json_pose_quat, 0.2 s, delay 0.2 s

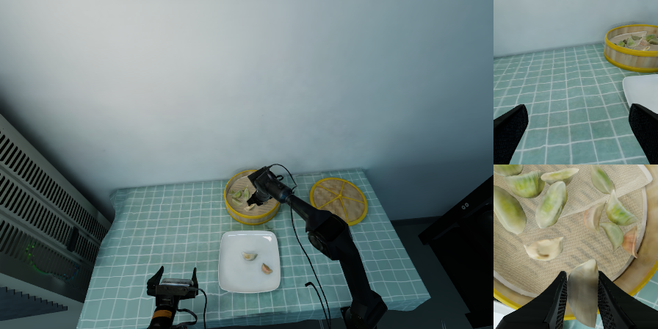R 445 -43 104, 29 0 -96, 40 -91 12, 27. L 172 272 152, 94 -10 -34, -14 -99 -9, 99. Camera -87 51 953, 65 -4 -75, -10 -99 -3
{"right": {"position": [0.445, -0.043, 0.104], "rotation": [0.032, 0.966, 0.212, 0.143], "gripper": 0.027}, "left": {"position": [0.172, 0.272, 0.152], "rotation": [0.003, 0.814, -0.081, 0.575], "gripper": 0.099}}

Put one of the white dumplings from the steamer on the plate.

{"right": {"position": [0.384, -0.019, 0.129], "rotation": [0.036, 0.960, 0.233, 0.150], "gripper": 0.020}}
